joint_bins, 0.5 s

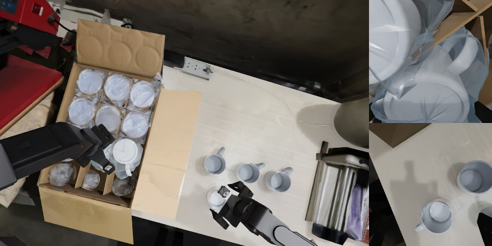R joints -58 60 86 -130 -74 -6 51, 272 -131 256, 8 52 -85, 88 -43 -19, 99. L joints -50 -141 20 110 34 -45 -8, 344 301 310, 0 0 -100, -83 55 1, 81. Camera 375 20 1127, 13 4 -99, 24 -97 0

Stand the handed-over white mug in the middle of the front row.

125 141 107 156 114 212 80 254 159 126 128 127 133 102 143 174
